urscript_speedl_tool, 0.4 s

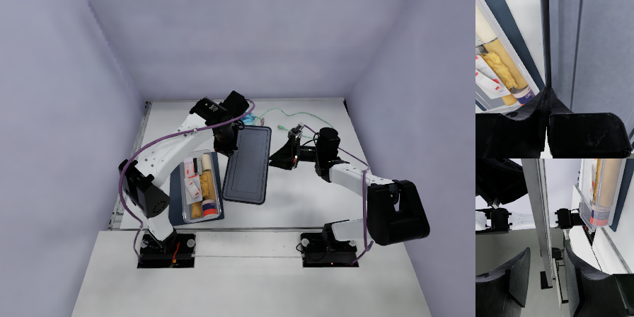R 124 629 367, -98 10 15, 10 100 0, 38. L -33 624 391, 12 94 31, 98 -8 -16, 2. Camera 846, 0 86 51, 100 0 0

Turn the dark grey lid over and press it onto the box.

speedl(in_tool([-0.001, 0.000, 0.028, 0.00, 0.00, 0.00]), a=5) # right
rq_move(166) # right
speedl(in_tool([0.000, 0.000, 0.000, 0.00, 0.00, 0.00]), a=5) # left
rq_move(255) # left
